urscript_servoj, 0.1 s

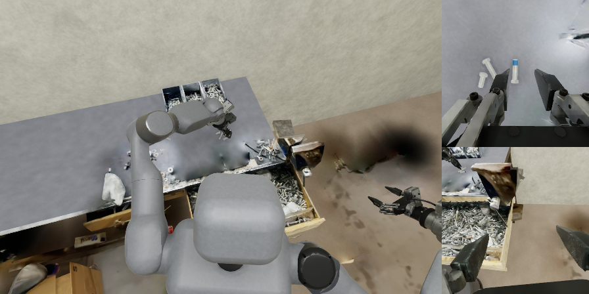R joints -126 39 111 94 40 -23 -75, 304 -565 233, 69 41 -59, 51 -86 0, 88. L joints -43 -81 107 -62 -112 37 13, 652 19 46, 23 -25 -94, -73 -68 0, 32. Camera -120 31 1181, 52 1 -85, 6 -100 2
servoj([-2.2025, 0.6881, 1.9345, 1.6331, 0.7054, -0.3984, -1.3093]) # right
rq_move(0) # right
servoj([-0.7536, -1.4163, 1.8677, -1.0858, -1.9585, 0.6390, 0.2197]) # left
rq_move(161) # left

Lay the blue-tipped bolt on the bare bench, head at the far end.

servoj([-0.7484, -1.4269, 1.8856, -1.0547, -1.9227, 0.6264, 0.2770]) # left
rq_move(166) # left
